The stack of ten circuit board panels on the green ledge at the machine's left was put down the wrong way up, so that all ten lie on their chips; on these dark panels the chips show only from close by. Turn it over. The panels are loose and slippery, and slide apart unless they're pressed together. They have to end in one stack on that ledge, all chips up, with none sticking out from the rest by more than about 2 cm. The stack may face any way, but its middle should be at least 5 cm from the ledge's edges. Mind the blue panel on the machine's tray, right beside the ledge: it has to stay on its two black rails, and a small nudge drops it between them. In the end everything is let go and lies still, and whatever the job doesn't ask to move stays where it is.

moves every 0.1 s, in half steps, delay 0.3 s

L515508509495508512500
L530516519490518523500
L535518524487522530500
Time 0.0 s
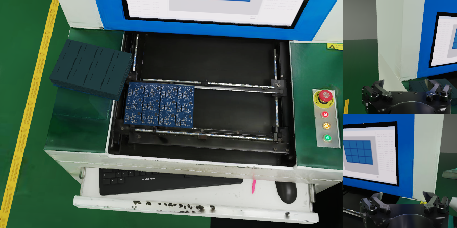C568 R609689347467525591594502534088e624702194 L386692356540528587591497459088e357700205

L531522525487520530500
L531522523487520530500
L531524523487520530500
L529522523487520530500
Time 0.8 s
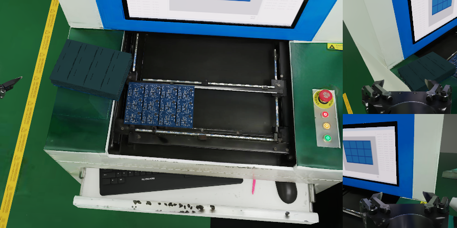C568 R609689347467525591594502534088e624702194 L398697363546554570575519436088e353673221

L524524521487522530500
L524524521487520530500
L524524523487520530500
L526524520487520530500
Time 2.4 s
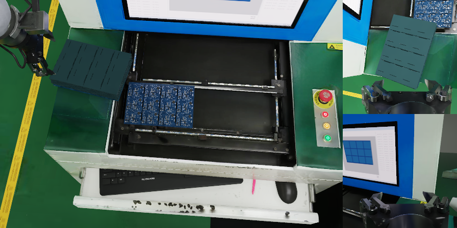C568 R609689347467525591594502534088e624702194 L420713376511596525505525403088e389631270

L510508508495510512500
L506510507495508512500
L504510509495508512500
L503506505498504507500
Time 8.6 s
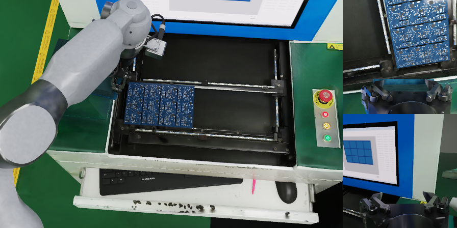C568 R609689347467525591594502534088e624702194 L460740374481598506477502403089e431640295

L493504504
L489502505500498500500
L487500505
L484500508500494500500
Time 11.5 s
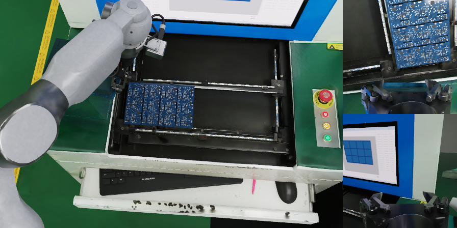C568 R609689347467525591594502534088e624702194 L460741375481598506478502402089e432640296

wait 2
L498502501500498500500
L494502502
L488502503500496500500
L485502504
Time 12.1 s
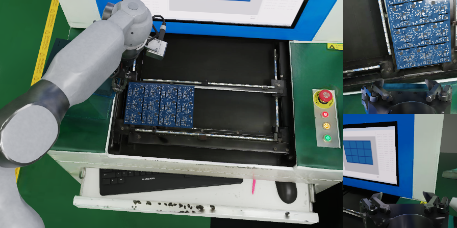C568 R609689347467525591594502534088e624702194 L460742375481598506479502402089e432641296

L481502505
L477502506500496500500
L479502506
L479502506
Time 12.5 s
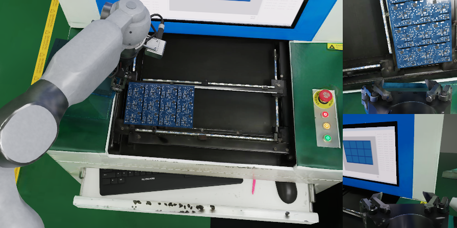C568 R609689347467525591594502534088e624702194 L459742375482598506480502402089e431641296

L479502506499496502500
L481502505
L486502504
L492502502
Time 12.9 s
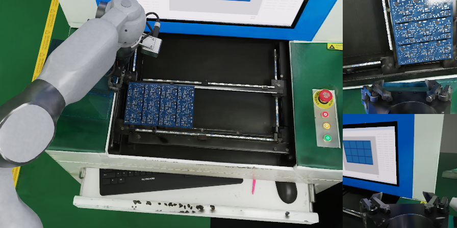C568 R609689347467525591594502534088e624702194 L457742376482598505481502402089e430641296

L494502502
L494502502
L494502500
L494502500
L494502502
L494500502
L494502500
L496502499
L496502499
L494502500
L502486499
L508472498
L508436498501498498500
L504410499502494493500
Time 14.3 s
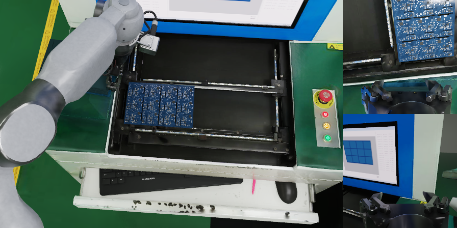C568 R609689347467525591594502534088e624702194 L456742376481598504483501402089e430641296

L483418492502484483500
L463442485501474473500
L445466473497470472494
L448472468497472472494e422476461
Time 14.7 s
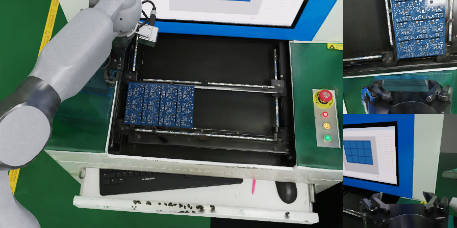C568 R609689347467525591594502534088e624702194 L456730375484599504486501401089e428637293

L452480467495472472493e429476458
L440484468496470476500
L443492471494468477495
L449492470493468475500
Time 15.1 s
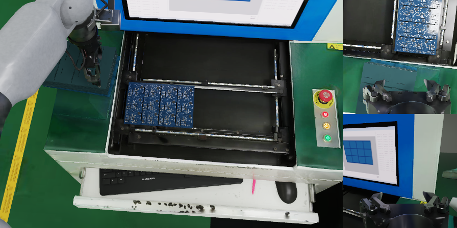C568 R609689347467525591594502534088e624702194 L448724371502600501504501400084e414633288

L454496475495470474495e444494459
L455496477495470474500e450492459
L449500478494470477495
L452502482493468475500
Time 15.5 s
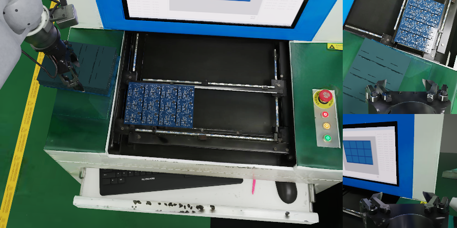C568 R609689347467525591594502534088e624702194 L436721364522598499529493405078e398632279

L457504484493470475500
L461502485495470474500e460506465
L462504489495470474500e466504465
L456508489493470475500
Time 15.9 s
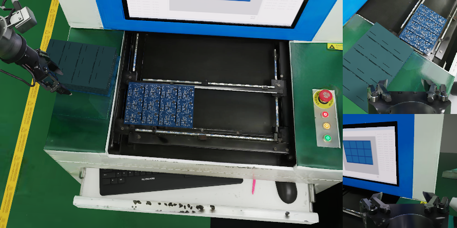C568 R609689347467525591594502534088e624702194 L427721361536593502545484412074e388634272

L461508492493470473495
L463510493493472473495e468520473
L466510496495472472500e476516477
L462512497493472473500
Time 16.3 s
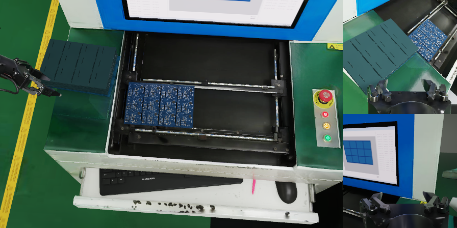C568 R609689347467525591594502534088e624702194 L420722358552585508559471425074e379637265

L465512499492472471500
L469512500492474471500
L470512504494474470500e482522488
L474512505494474470500e488518493
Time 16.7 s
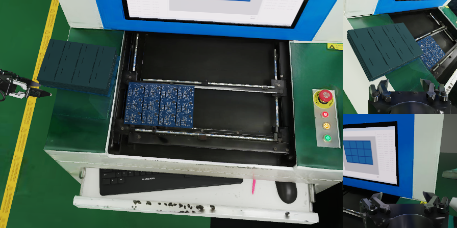C568 R609689347467525591594502534088e624702194 L412724357568572517565452441069e372642259

L471520501491476471500
L472518503490476470500
L475518507490476470500
L479514507491478467500
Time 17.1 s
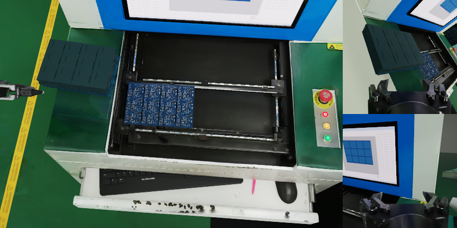C568 R609689347467525591594502534088e624702194 L407726358578557527562436455069e368648257

L483514506491478467500e496528509
L482518509489478468500e499526511
L485524506488480470500
L487522505488480468500
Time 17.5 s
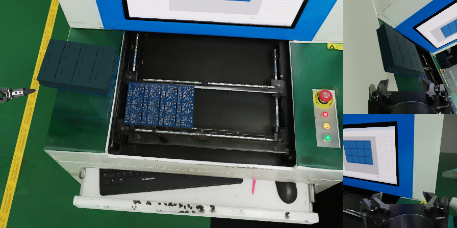C568 R609689347467525591594502534088e624702194 L403729359584539538551420470069e365656256

L489516507488480468500
L491516506488482468500
L499510502493490481500
L501512502493490481500
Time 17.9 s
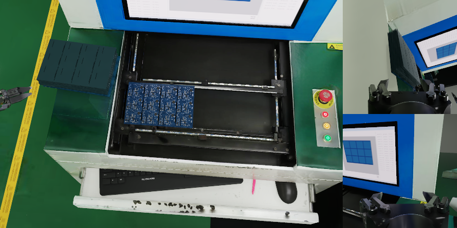C568 R609689347467525591594502534088e624702194 L401732361585525547537409482069e364661257

L500504506493486475500
L500512500493490479500
L500512500492488477500
L502508506490484470500
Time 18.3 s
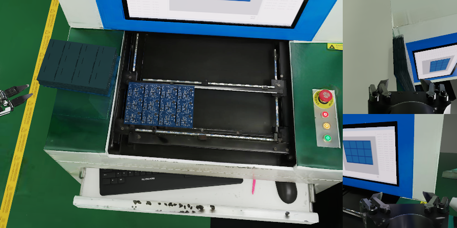C568 R609689347467525591594502534088e624702194 L399734362582512555520402492069e363666257

L504512499491490480500
L505506497496498493500e490514484
L502494501e492510484
L501494502
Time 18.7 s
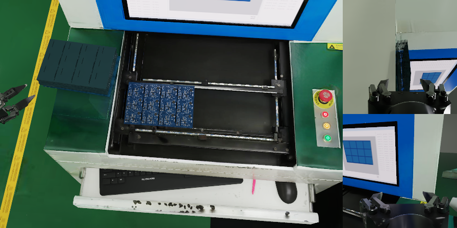C568 R609689347467525591594502534088e624702194 L399736363578503562503400500069e363670257

hold
hold
hold
hold
